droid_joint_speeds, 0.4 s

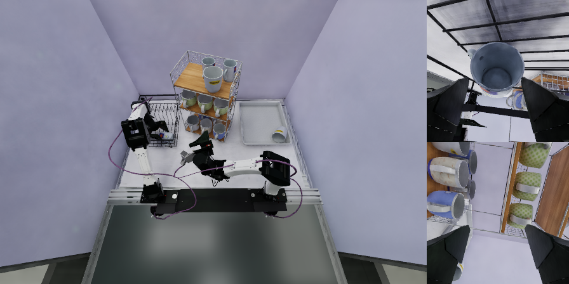R joints 76 98 57 24 62 -82, 256 37 231, 97 22 -13, 10 15 98, 91. L joints 13 135 113 -83 14 -60, 385 328 70, -19 -26 -95, 95 -28 -12, 79. Camera -181 -1 956, 50 0 -87, -1 -100 -1

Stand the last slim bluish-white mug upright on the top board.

[0.00, 0.00, 0.00, 0.00, 0.00, 0.00, 0.00, 0.00, 0.02, -0.05, 0.04, 0.01, 0.00, 0.13]
